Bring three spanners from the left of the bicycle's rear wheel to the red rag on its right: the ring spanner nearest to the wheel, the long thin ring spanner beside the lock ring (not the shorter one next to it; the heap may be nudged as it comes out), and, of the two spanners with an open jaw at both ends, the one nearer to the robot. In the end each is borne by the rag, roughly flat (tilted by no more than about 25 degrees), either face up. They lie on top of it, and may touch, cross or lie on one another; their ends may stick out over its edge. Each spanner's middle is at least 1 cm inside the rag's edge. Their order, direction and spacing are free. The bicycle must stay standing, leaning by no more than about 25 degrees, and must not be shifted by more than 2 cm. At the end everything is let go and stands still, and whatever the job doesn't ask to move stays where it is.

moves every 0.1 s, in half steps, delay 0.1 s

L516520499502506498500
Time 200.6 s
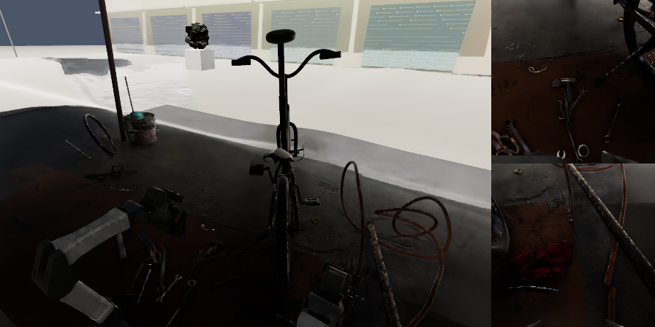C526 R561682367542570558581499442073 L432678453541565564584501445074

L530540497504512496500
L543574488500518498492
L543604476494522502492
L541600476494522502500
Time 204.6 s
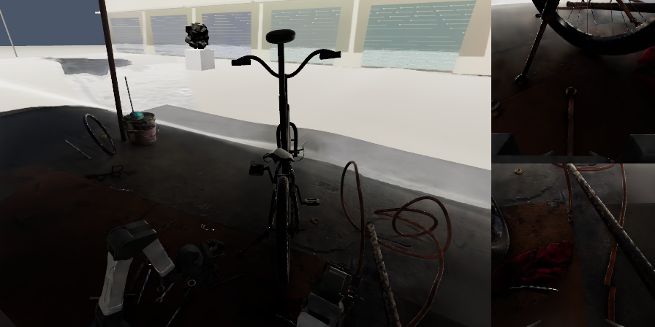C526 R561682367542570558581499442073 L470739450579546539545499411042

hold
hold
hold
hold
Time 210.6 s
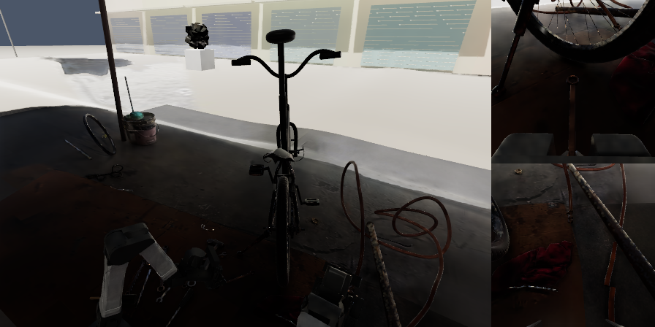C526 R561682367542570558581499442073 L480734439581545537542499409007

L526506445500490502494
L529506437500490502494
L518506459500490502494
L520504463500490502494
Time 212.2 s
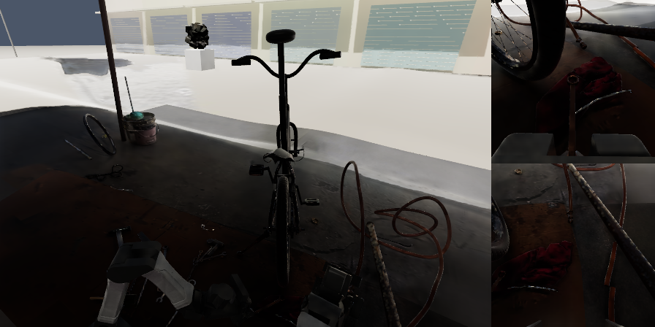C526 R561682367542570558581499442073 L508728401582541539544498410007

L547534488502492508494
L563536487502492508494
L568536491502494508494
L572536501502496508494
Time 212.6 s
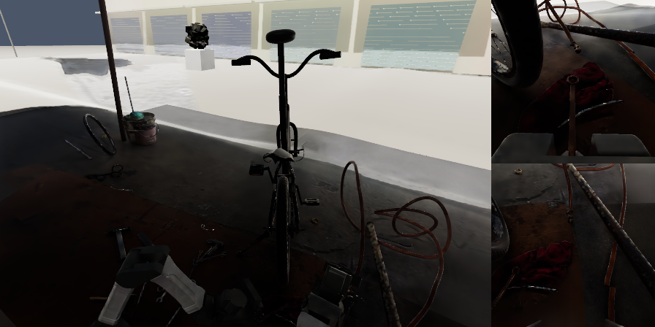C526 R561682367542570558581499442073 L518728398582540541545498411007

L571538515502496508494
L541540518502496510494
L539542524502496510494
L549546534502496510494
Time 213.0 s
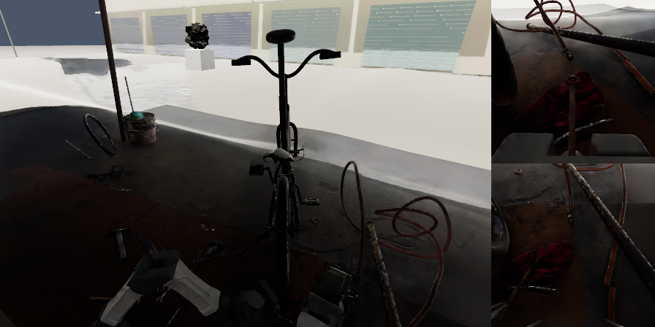C526 R561682367542570558581499442073 L531727397582539541545498411007

L564548547502496510494
L538550542502498510494
L538550542502500510494
L544552538501502512494
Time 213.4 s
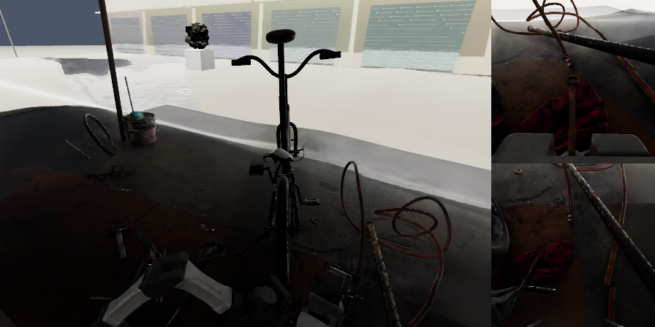C526 R561682367542570558581499442073 L541727402582539543548497412007

L554552536501502512494
L541552534501502512494
L527564529501502512494
L517572525501502512494
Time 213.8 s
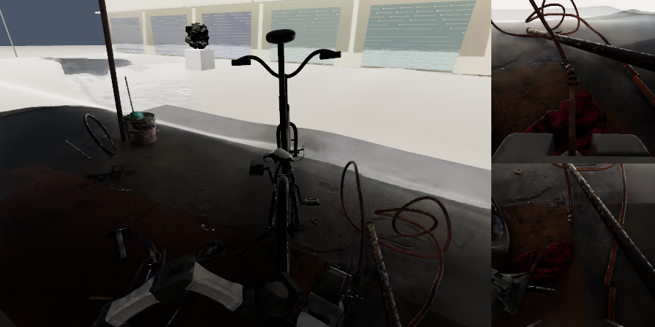C526 R561682367542570558581499442073 L550727406581538544548497412007

L511580521501504514494
L505582518501504514494
L501578518501502514494
L499572518501502514494
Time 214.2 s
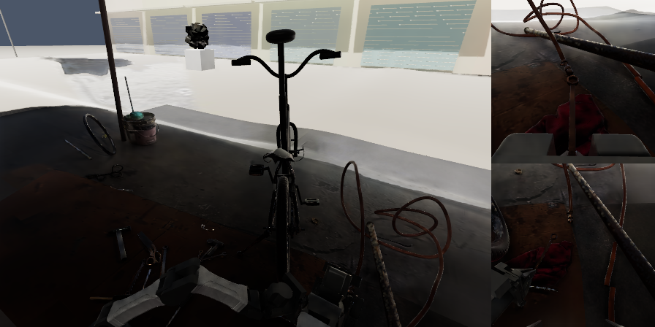C526 R561682367542570558581499442073 L554731408582538543548497412007

L499566518501502512494
L499564518501502512494
L499568518501502512494
L495566518501502512494
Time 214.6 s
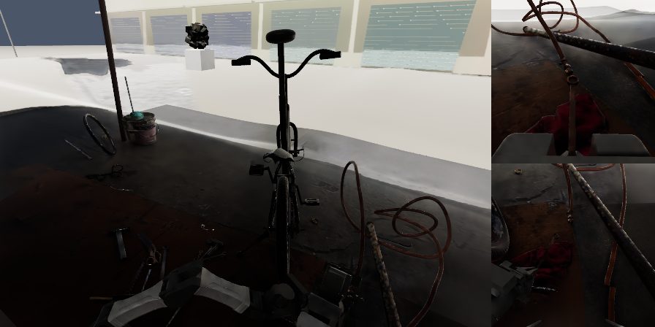C526 R561682367542570558581499442073 L556733408582538543548497412007

L491564516501502514494
L489560514501502514494
L489556514501500512494
L487556513501500512494
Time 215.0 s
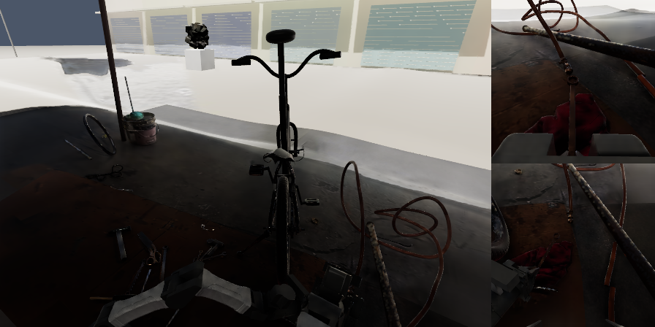C526 R561682367542570558581499442073 L557734409582538543547497412007

L487558513501500512494
L487552511501500512494
L490536508502502510494
L496512504
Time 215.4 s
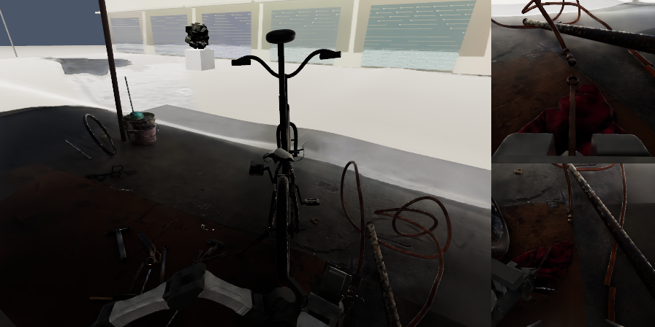C526 R561682367542570558581499442073 L555742411579543543548501412007

L502492498
L504490498
L504490498
L502492498
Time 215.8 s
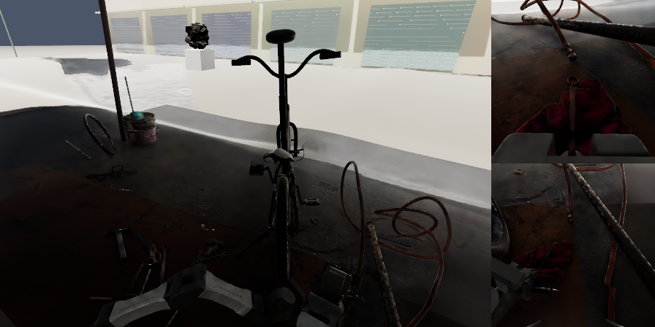C526 R561682367542570558581499442073 L555742411580543543547501412007

L502494498
L500496498
L500496498
L500496498
L500496500
L500496500
L500496500
hold
L500496500
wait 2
L500496500
hold
L500496498500500498516
L500498500500498498516
L500498500500498500514
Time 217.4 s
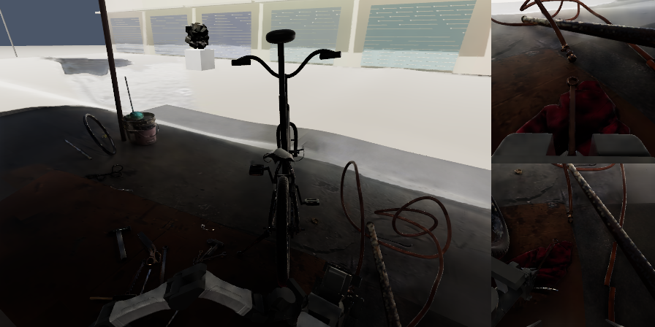C526 R561682367542570558581499442073 L555742411580543543547501412017

hold
hold
hold
hold
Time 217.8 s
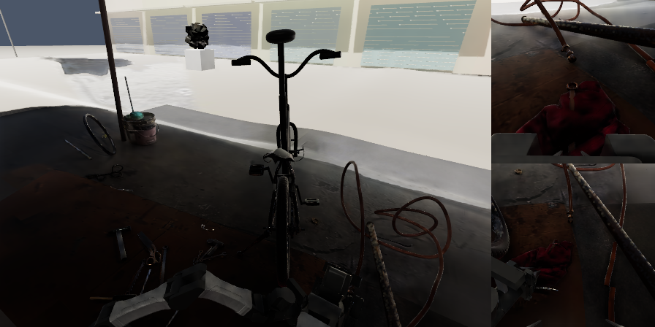C526 R561682367542570558581499442073 L555742411580543543547501412021

hold
hold
hold
L500496502
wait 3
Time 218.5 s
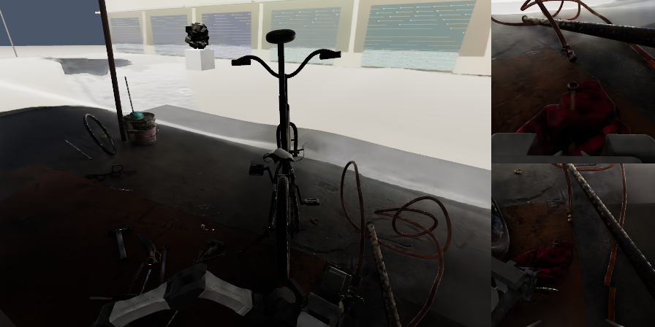C526 R561682367542570558581499442073 L555742411579543543547501412021

hold
hold
L498474498
L494450496
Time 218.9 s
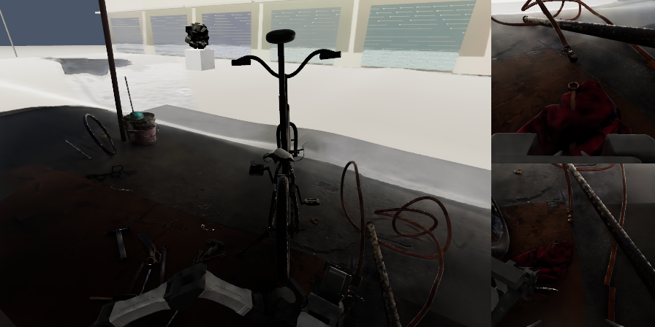C526 R561682367542570558581499442073 L555742411579543543548501412021

L475428477498498498505
L458412456498496496505
L438432443498492498508
L429470429496492502505
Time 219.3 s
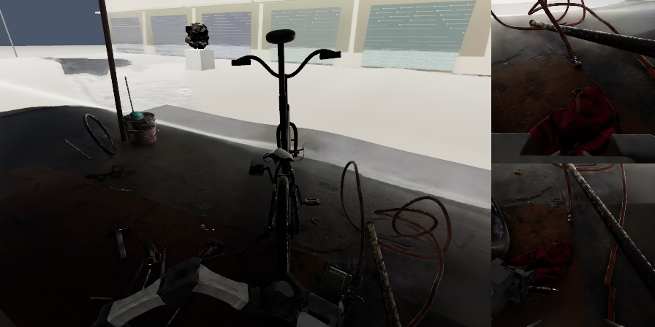C526 R561682367542570558581499442073 L551730410578543546550501414027

L421508428496492508500
L438532453496492510500
L431530485496488508500
L418518504496484506500
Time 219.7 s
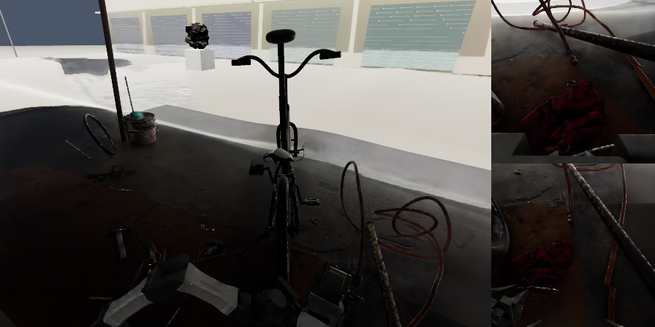C526 R561682367542570558581499442073 L542727399576544548553501415031

L403508510496482504500
L434498509496488500500
L437502521496488500500
L431510531496486502500
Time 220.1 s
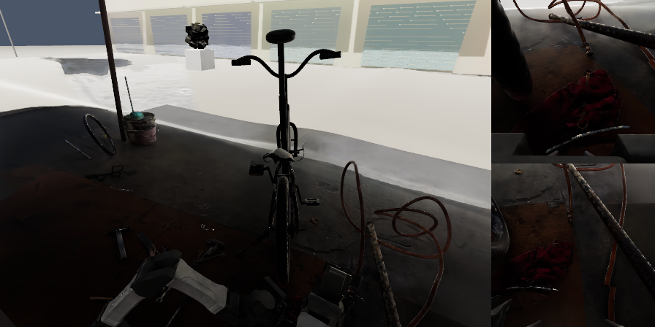C526 R561682367542570558581499442073 L530726400571546553560501420031

L414520540496484506500
L434520539498488504500
L434516543498486502500
L426518543498486502500
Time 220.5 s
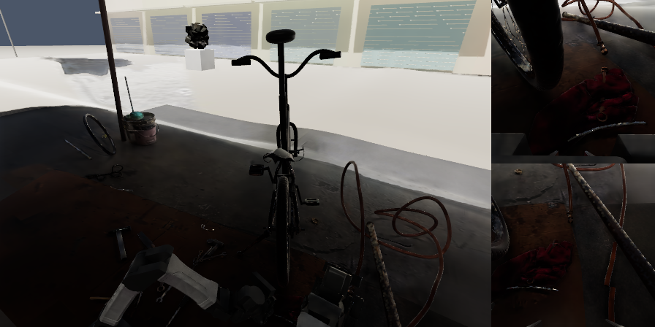C526 R561682367542570558581499442073 L520725405567547558565501424031

L414518548496484504500
L432518539496488504500
L434516541496488502500
L426518539496488504500
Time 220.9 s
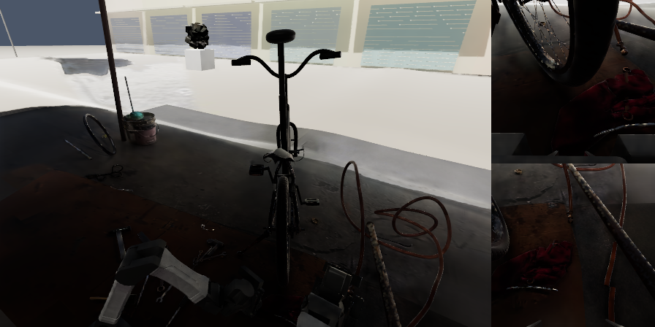C526 R561682367542570558581499442073 L510725412562547563571500430031

L412522544496486506500
L432520535496488504500
L432520537498488504500
L426522537496488504500
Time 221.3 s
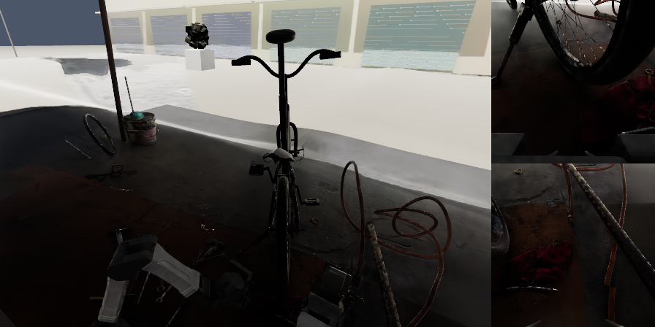C526 R561682367542570558581499442073 L501724419557548567576500435031

L412524544496486506500
L432522535496488504500
L432520533496490504500
L426522533496490504500
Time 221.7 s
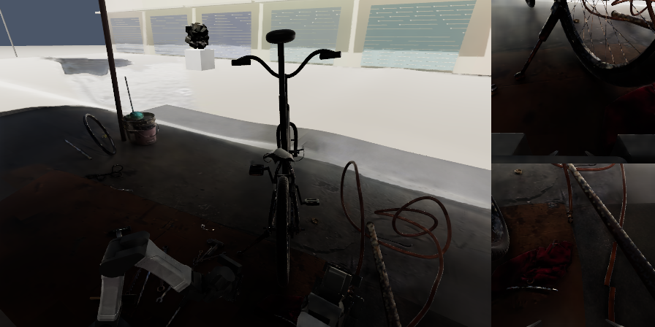C526 R561682367542570558581499442073 L491724426552548571581500441031

L412524542496486504500
L433524529496490504500
L433524527494492506500
L427526529494492506500
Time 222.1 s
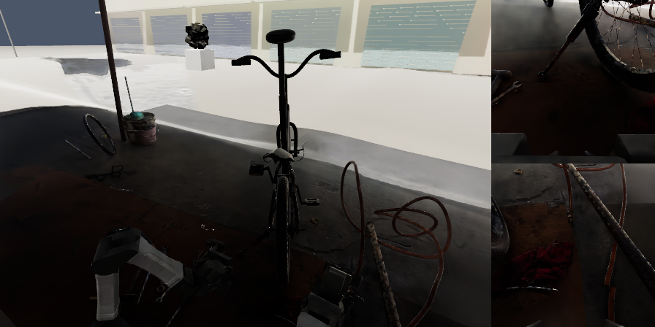C526 R561682367542570558581499442073 L480724433545548575586500448031

L414526538494488506500
L433528525494494506500
L437528519494496506500
L431528521492496506500
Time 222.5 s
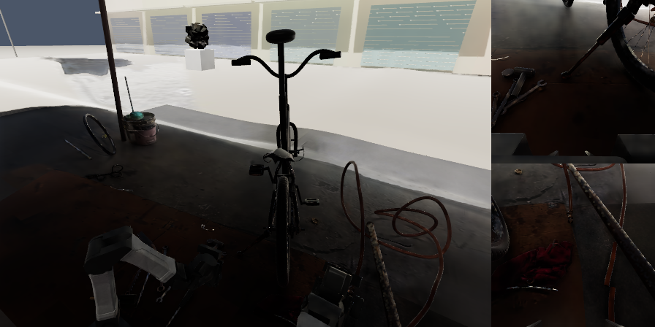C526 R561682367542570558581499442073 L470723440539548579590499456031

L419528530492492508500
L437528521492496506500
L437530517492498508500
L431534519492498508500
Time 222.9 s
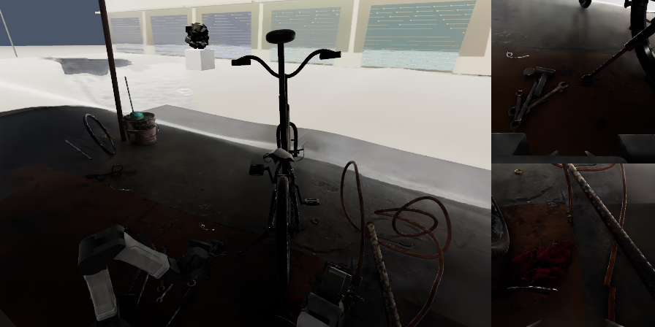C526 R561682367542570558581499442073 L460723447532549581593498464031

L419532528492494508500
L437530517492498508500
L441534515492500508500
L435538517492498506500
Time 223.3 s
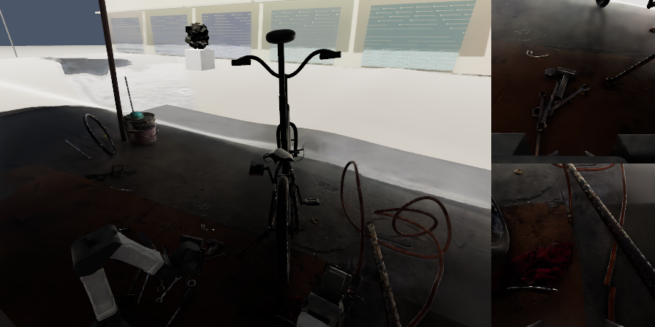C526 R561682367542570558581499442073 L451723453526550583596499471031

L425542521492496508500
L439540511490498508500
L462550498492504506500
L478560491492506506500
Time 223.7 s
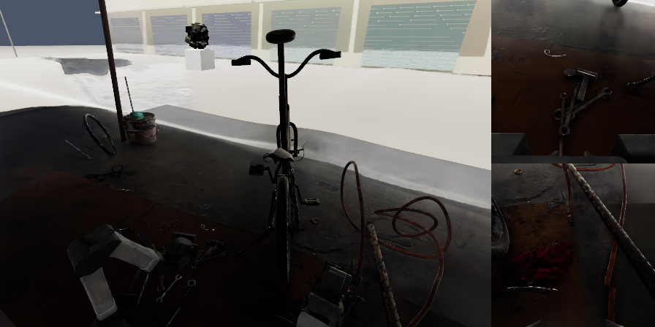C526 R561682367542570558581499442073 L441724459520550584598499478031

L479572485490506508500
L475582481485504511500
L473578481485504511500
L477570481488504509500
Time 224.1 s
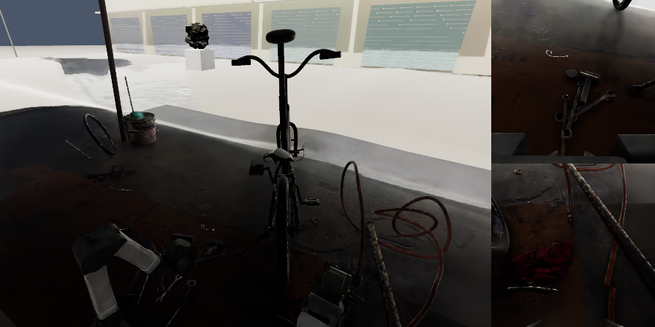C526 R561682367542570558581499442073 L440728461520548585598498479031

L477564481488504509500
L477564479486504509500
L477564479488504509500
L479562479488504507500
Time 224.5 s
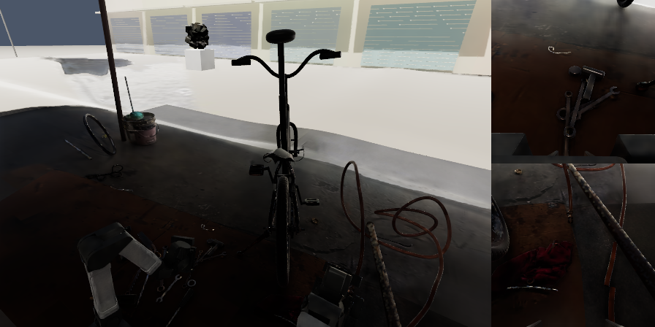C526 R561682367542570558581499442073 L439731462518549585598498480031

L479558477488504509500
L479552477488506509500
L481546477488506507500
L483546477488506507500
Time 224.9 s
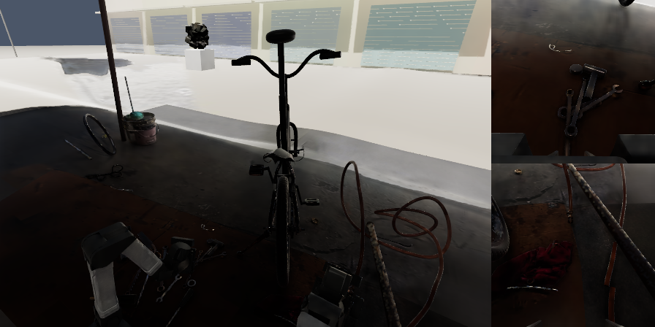C526 R561682367542570558581499442073 L439732462518549585598498481031

L483546475488506507500
L483546475488506507500
L487538479490504508500
L494520490494504504500
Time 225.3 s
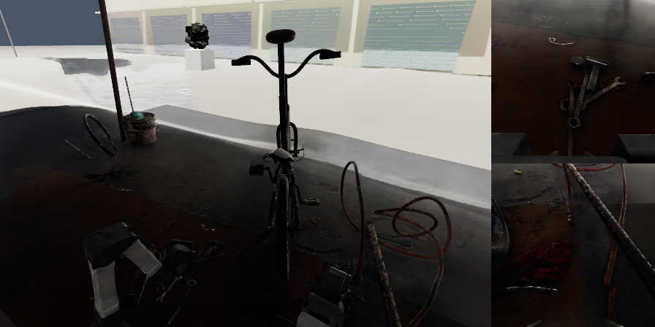C526 R561682367542570558581499442073 L437736460518553583598499480031

L498506496
hold
hold
hold
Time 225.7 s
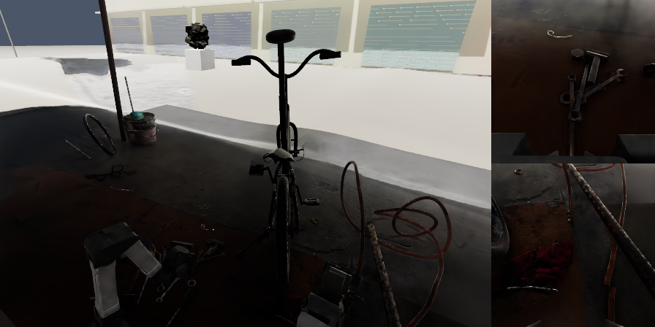C526 R561682367542570558581499442073 L436738459518555582598500478031

hold
L500504502
L498510502
L496518502
L492524498
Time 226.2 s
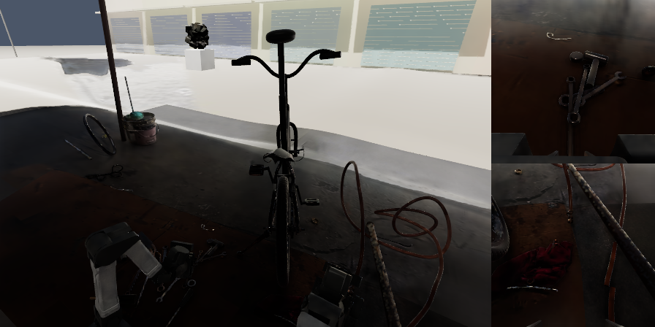C526 R561682367542570558581499442073 L437738459519553582598499478031

L492524498
L494520498
L496520498
L496520498
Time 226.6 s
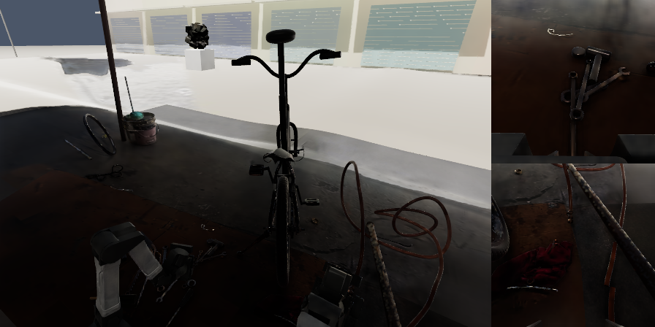C526 R561682367542570558581499442073 L436741459519554582598500478031

L498522498
L496522498
L498524498
L498522498
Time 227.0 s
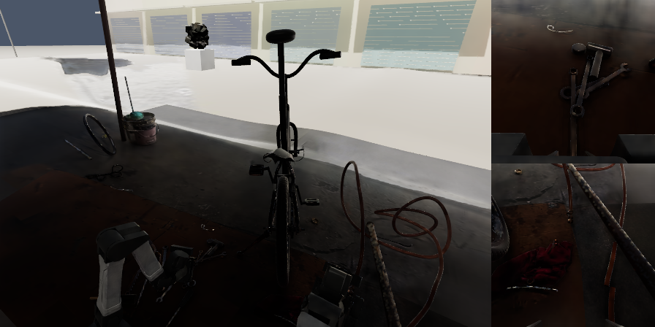C526 R561682367542570558581499442073 L436744459519554582598499478031

L498522498
L498522498
L498520498
L498522498
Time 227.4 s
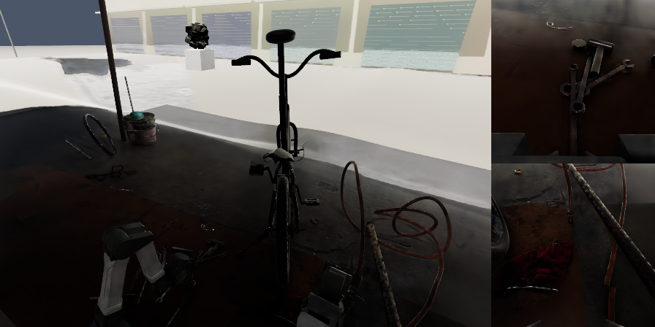C526 R561682367542570558581499442073 L436747459519553583598499478031

L500500500500500500500
L500500500
L500498498
hold
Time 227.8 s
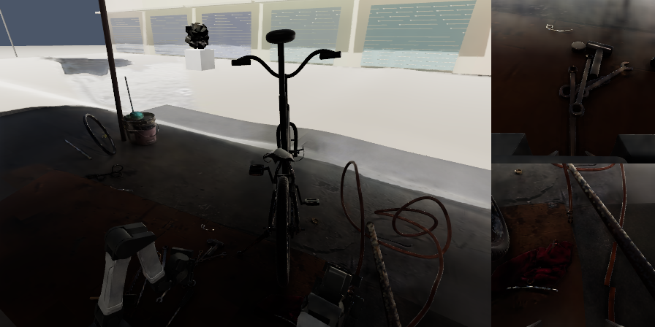C526 R561682367542570558581499442073 L436747460519552583598499478031

L500498500500500500469
L500498500500500500469
L502498498500500500485
L502498498500500500495
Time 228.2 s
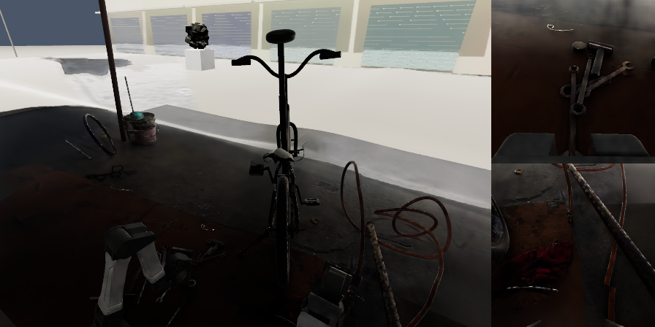C526 R561682367542570558581499442073 L436747460519552583598499478006

L502498498500500498495
L502498498500500498495
L502486498492500502495
L502472498484502505495
L506472504488500501495
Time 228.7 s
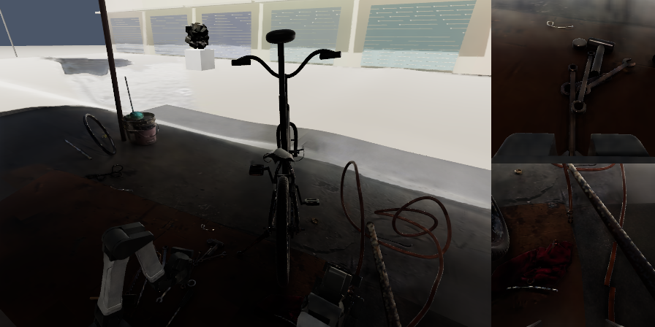C526 R561682367542570558581499442073 L435747458517557581597502478006

L515472517500500494495
L519476523506498490495
L519476523506498490495
L519476523506498490495
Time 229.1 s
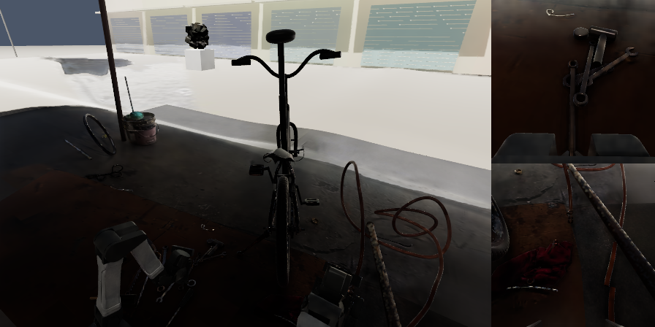C526 R561682367542570558581499442073 L434746457516562577597504477006

L519476523506498490495
L515478521506498492495
L509482516506498494495
L505486512506498496495
